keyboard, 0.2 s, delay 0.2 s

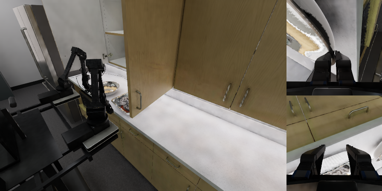R -316 746 962, -2 82 57, -65 -45 61, 48. L -572 730 1300, 7 74 67, -76 47 -45, 7. Camera 780, 0 52 85, 100 0 0

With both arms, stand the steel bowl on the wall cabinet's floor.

R> a11 r11 w21 i1 j2 L> a1 w1 x7
